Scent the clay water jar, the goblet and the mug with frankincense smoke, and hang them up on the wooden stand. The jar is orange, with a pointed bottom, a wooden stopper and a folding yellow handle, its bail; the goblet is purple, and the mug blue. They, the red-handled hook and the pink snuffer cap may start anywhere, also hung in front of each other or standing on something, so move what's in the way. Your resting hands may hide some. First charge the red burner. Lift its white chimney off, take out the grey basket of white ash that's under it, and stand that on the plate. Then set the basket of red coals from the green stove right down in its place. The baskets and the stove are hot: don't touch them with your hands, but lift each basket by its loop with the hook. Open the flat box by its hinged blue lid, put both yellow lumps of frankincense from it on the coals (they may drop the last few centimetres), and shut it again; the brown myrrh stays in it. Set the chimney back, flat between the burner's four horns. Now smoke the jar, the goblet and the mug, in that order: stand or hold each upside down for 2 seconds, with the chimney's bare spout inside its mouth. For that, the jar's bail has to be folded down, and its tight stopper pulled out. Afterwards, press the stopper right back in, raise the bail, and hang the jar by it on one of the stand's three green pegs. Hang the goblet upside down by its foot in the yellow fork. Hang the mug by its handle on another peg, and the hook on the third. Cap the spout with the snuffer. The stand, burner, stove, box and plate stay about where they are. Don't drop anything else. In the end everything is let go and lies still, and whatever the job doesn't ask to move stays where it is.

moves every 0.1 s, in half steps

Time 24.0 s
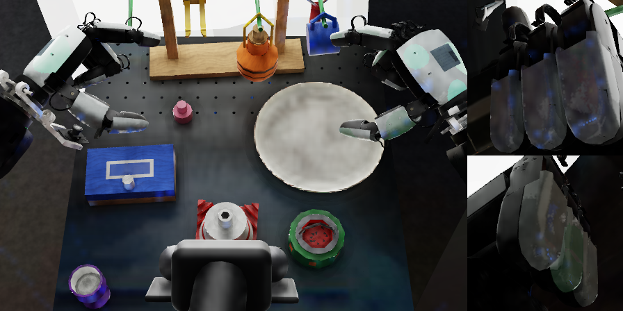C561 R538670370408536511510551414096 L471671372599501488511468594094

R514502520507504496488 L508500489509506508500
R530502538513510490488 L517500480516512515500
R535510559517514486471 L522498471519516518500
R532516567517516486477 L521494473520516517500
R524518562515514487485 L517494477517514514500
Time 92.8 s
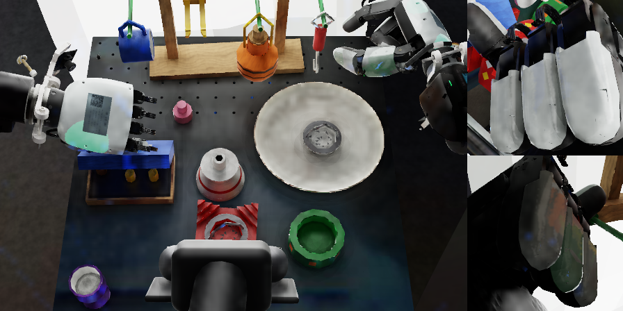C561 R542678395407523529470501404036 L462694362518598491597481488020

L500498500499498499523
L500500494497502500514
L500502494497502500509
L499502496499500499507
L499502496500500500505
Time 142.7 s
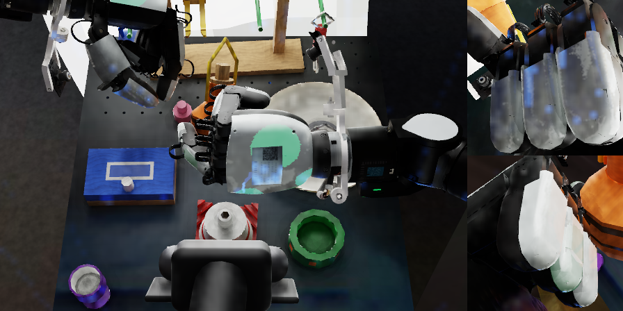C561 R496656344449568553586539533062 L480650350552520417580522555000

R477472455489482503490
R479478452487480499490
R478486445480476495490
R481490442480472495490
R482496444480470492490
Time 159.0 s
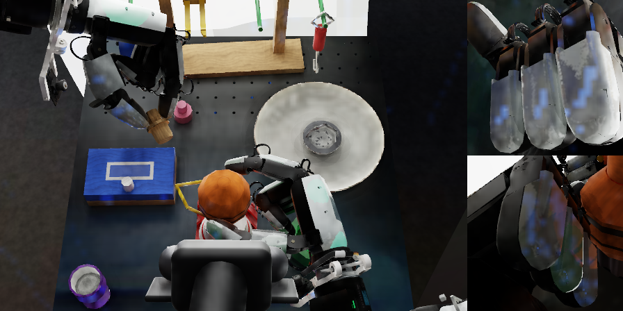C561 R499672329405482526474501403062 L478655347548526416581522553015

R500514500
R500514500
R500512500
R499514499
R499514499
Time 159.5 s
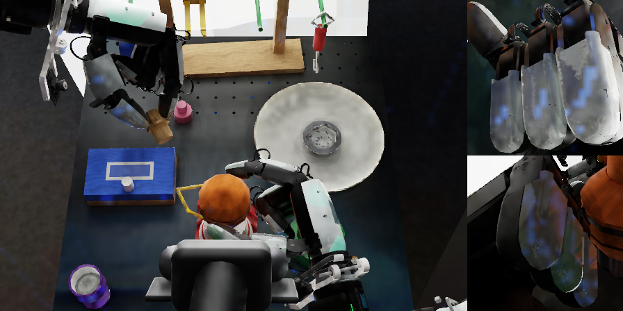C561 R499675329405482526474501403062 L478655347548526416581522553015

R499514499
R499506501
R499498501
hold
hold
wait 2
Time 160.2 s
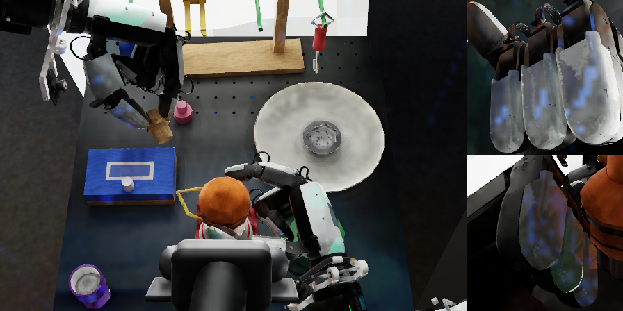C561 R499677329405483526474500403062 L478655347548526416581522553015

hold
hold
hold
hold
hold
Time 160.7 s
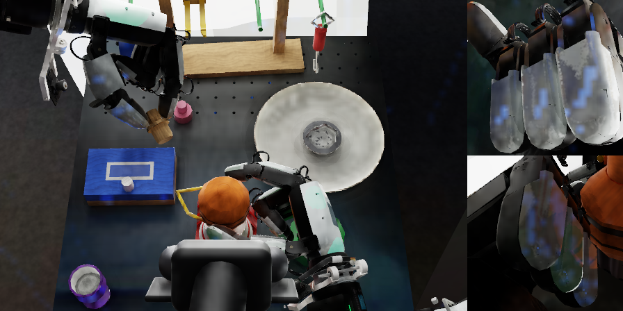C561 R499677329405482526474500403062 L478655347548526416581522553015

hold
hold
hold
hold
hold
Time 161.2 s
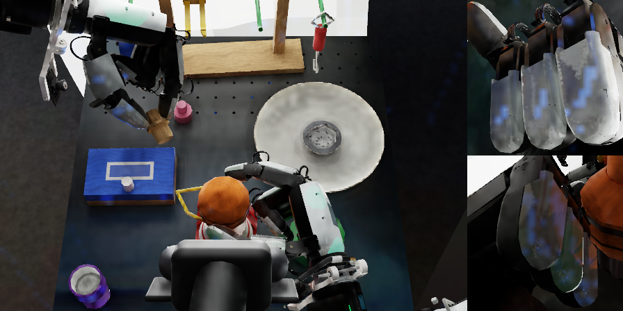C561 R499677329405482526474500403062 L478655347548526416581522553015

hold
hold
hold
hold
hold
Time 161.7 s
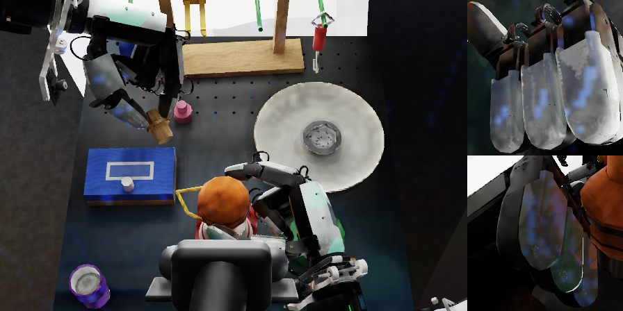C561 R499677329405482526474500403062 L478655347548526416581522553015

hold
hold
hold
hold
hold
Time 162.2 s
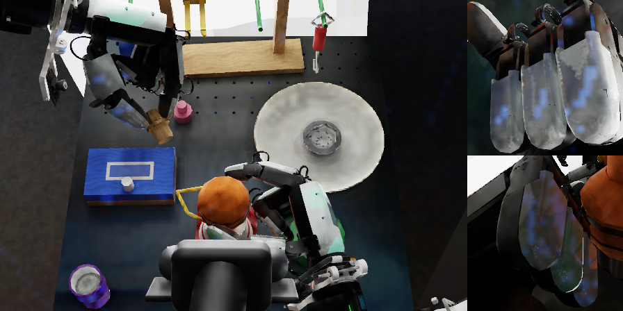C561 R499677329405482526474500403062 L478655347548526416581522553015

R500476500
R500454500
R500436497
R501436496504498499490
R500450489515490493490
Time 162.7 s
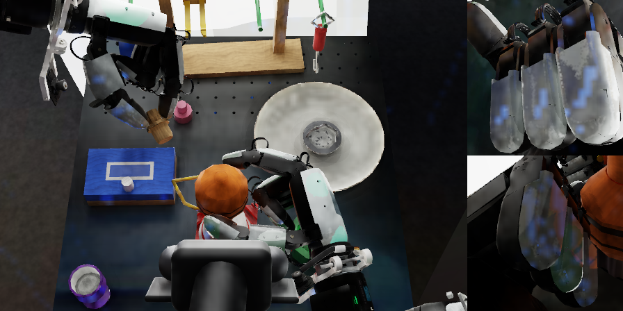C561 R498666329404483524476503403062 L478655347548526416581522553015

R498460484525484488490
R497476480529482484490
R497484480531480483490
R495492479531480483490
R497498483532482481490
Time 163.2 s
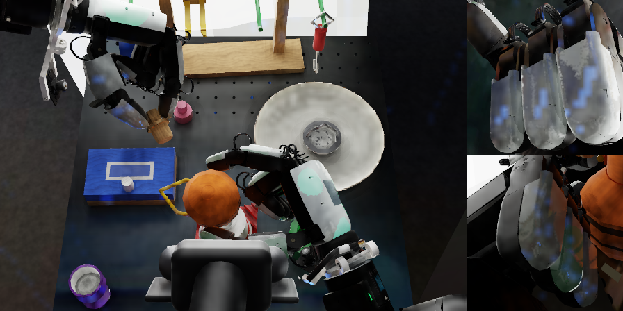C561 R496660323400491504494529404062 L478655347548526416581522553015

R497502483532482481490
R497504483534482482490
R497510486532482484490
R497514489532482484490
R496518490532480484490
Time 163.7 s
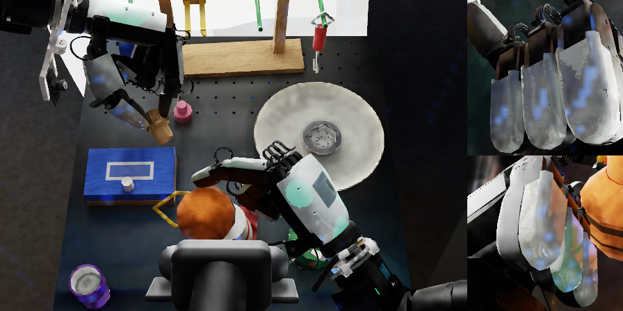C561 R494661318401506487514554417062 L478655347548526416581522553015

R496518490534480485490
R494518494534480488490
R493516496534480491490
R489516497532478492490
R484516496532476492490
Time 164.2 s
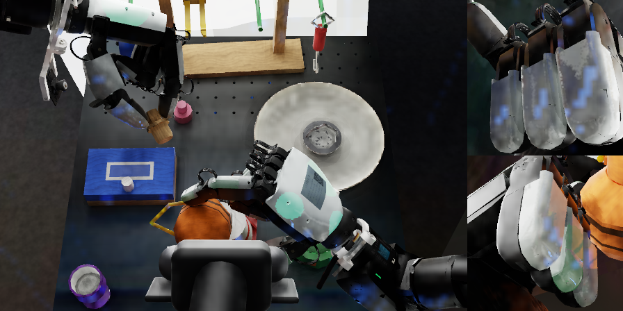C561 R493665317406521473533572440062 L478655347548526416581522553015

R482512499534476494490
R479510502532476495490
R479504502531474497490
R476502502531474497490
R477498503532474495490
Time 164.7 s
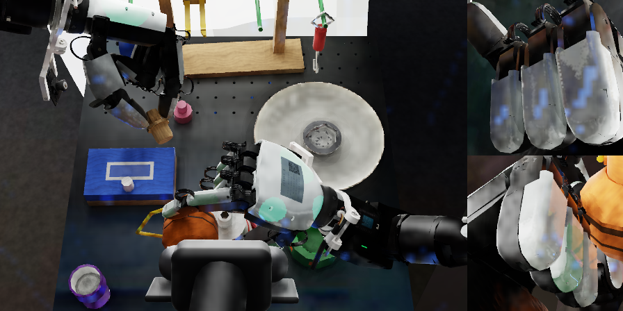C561 R489667316415535461547583470062 L478655347548526416581522553015

R476496502531474494490
R479492502531474494490
R482490502530474492490
R486490503532476490490
R487490504532478487490
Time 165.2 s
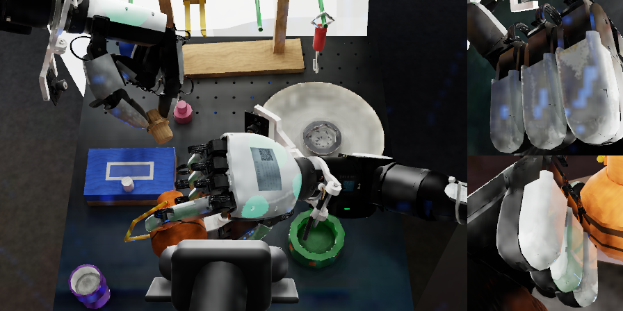C561 R486666316428553455558582503062 L478655347548526416581522553015

R492488509532480487490
R495488511532480487490
R500488514532482484490
R502488516534484482490
R506488520535488481490
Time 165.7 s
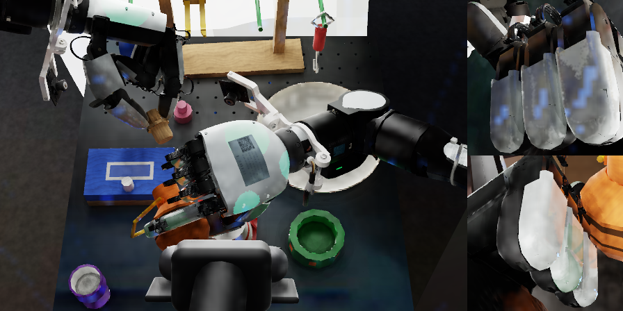C561 R486664318445574461566567533062 L478655347548526416581522553015

R509488522535490481490
R510486524532494484490
R510486524527496487490
R510488521522498488490
R506492514514500491490
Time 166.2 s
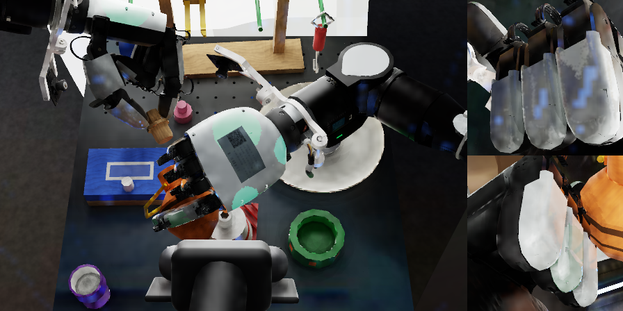C561 R489662322457588477572548550062 L478655347548526416581522553015

R506492511511500494490
R506492511511500494490
R507492513511500494490
R507492513511500494490
R506494508510500496490
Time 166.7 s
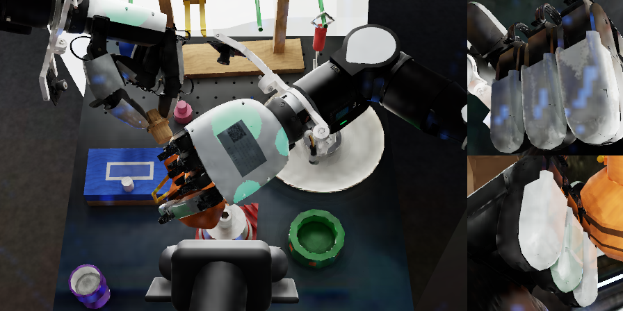C561 R491661326462592486575539554062 L478655347548526416581522553015

R501496504
hold
hold
hold
L504500496
L507502490
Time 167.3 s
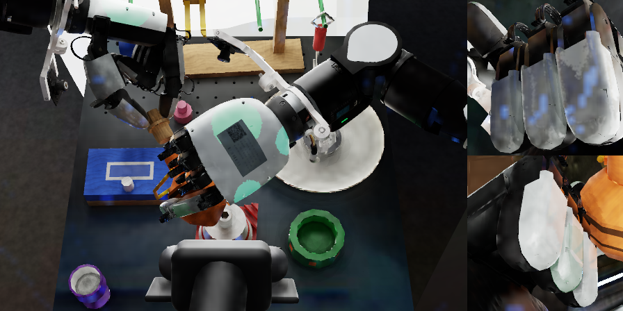C561 R491661326463592487575538555062 L479655347548527416582522553015

L506502491
L504504490
L503506491
L503506489
L504506487
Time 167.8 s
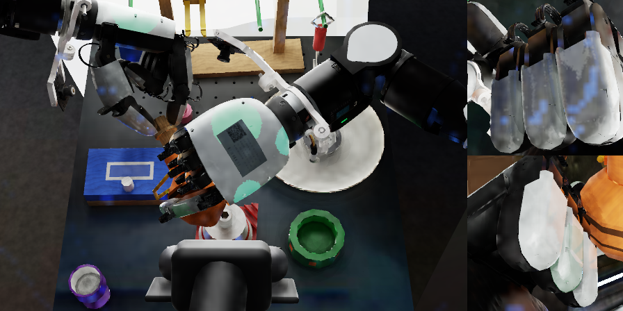C561 R491661326463592487575538555062 L481655345547527416582522553015

L504506487
L503506489
L504506487
L504506487
L504506487
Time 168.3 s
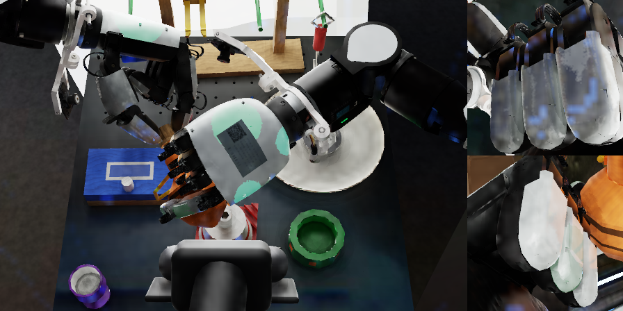C561 R491661326463592487575538554062 L482656343547527416582522553015

L503506486
L505504486
L507504487
L505504486
L507506484
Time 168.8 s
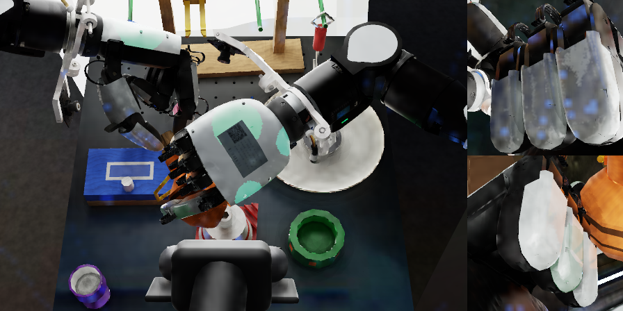C561 R491661326463592487575538555062 L483657341549527417581521554015

L505506483
L501504490
L500502497
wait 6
L501502493
L504504490
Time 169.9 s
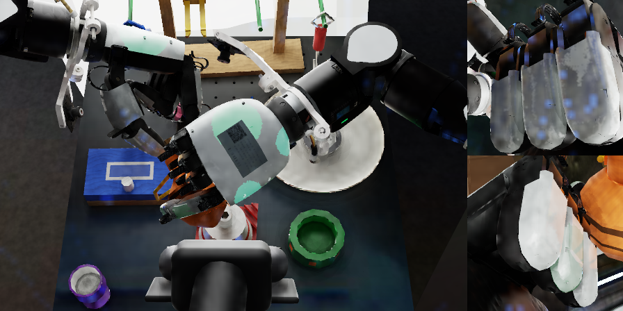C561 R491661326463592487575538555062 L484657339548527417581522554015

L507506484
L508506483
R499496501 L507504487
R496496504 L506502491
R497496506 L506502494499502501531
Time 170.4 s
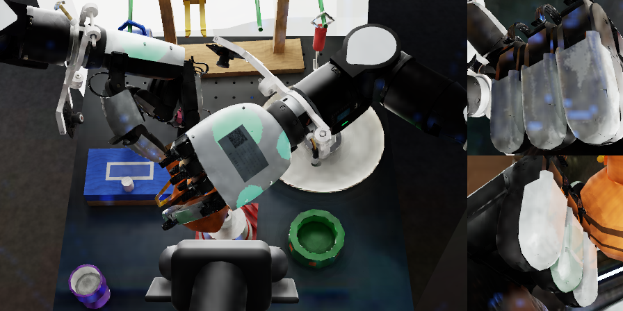C561 R491662324464592486574537556061 L484658338549527417581522555016

R497496506 L506502494499502501531
R497496506 L506500494500502500523
L503500497500502500514
L501500499500500500509
R503502497 L501500501500500500507
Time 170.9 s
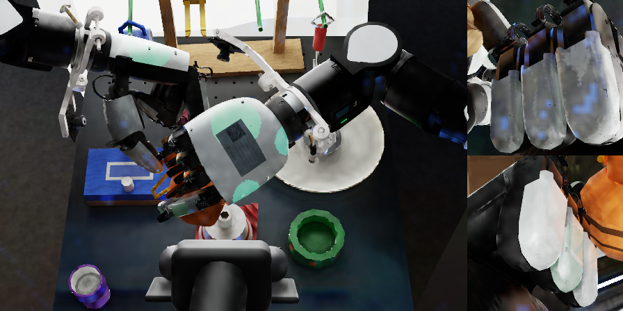C561 R490660326462592488575538554061 L485658336547526416582523553034

R504504496 L501498504501498499506
R503504497 L500498506501498499505
R501504496 L499498504501498499505
R501502496 L490494519
R503502497 L484490531
R503504497 L484488537
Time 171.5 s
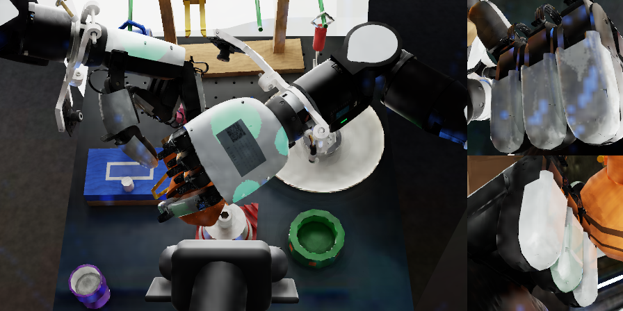C561 R490660326462592488575538554061 L483657338547526416582523553036

R503504497 L491490527
R503504497 L493492521
R503504497 L493492521
R503504497 L492492523
R503502497 L493492521
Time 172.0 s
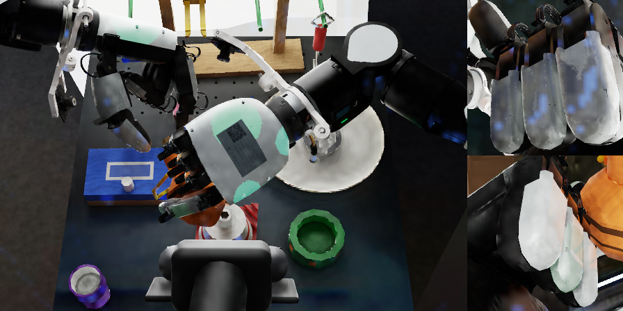C561 R491661326462592488575538555061 L481656342547526416582523553036

L493492518
L493494518
L495494517
L496494513
L500496508
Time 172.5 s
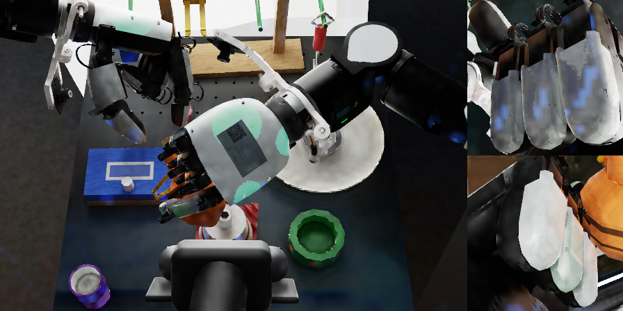C561 R491661326463592487575538555061 L480655345547526416582523553036

L500498506
L499498507
L499498507
L499498507
L500498506
L500498506
L499498504
L499498504
L499498504
L499498504
L499498504
L499498504
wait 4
L493500507494492494500
